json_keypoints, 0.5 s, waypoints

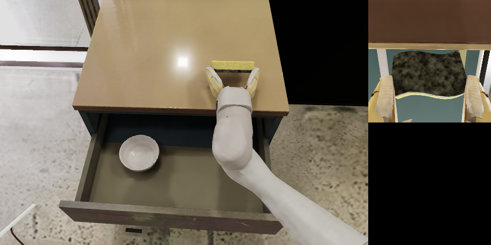R 737 -184 322, 100 0 -7, 0 100 -1, 111. Camera 179 -76 924, 55 2 -84, 3 -100 0
{"arm": {"points": [617.4, -183.4, 330.7, 736.9, -249.6, 323.1, 737.4, -118.4, 321.7]}}

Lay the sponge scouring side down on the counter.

{"arm": {"points": [616.1, -184.8, 318.9, 735.6, -231.7, 312.3, 736.2, -139.1, 312.7]}}
